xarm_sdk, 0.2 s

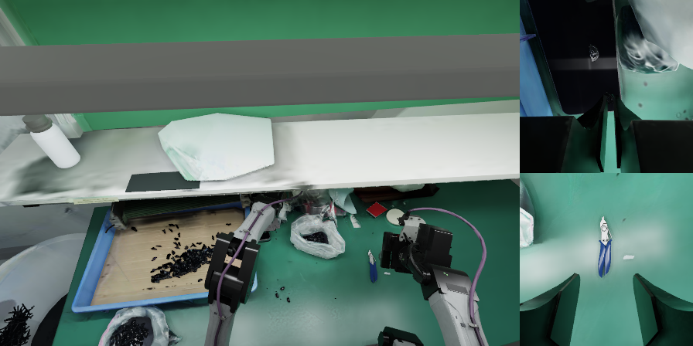R 226 -322 150, 66 -19 -72, -28 -96 0, 57. L 437 30 34, 40 -3 -92, -9 -100 -1, 7. Camera -29 120 866, 67 -9 -73, -14 -99 0
right.set_servo_cartesian([225.9, -321.6, 149.8, -180.0, -43.6, -16.1])
right.set_gripper_position(554)
left.set_servo_cartesian([437.0, 29.6, 34.5, -179.6, -23.4, -5.3])
left.set_gripper_position(65)

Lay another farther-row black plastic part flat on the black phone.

right.set_servo_cartesian([225.6, -321.5, 149.5, -179.9, -43.5, -16.2])
right.set_gripper_position(555)
left.set_servo_cartesian([447.2, 38.6, 40.5, -179.1, -22.3, -5.9])
left.set_gripper_position(0)
